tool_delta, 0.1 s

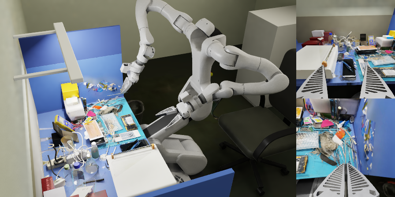R -170 1139 1749, -48 88 -4, -28 -11 95, 4. L 76 1066 1329, -86 39 -32, -34 1 94, 119. Camera 1228, 0 56 83, 100 0 0

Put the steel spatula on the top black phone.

R517485508501503492496
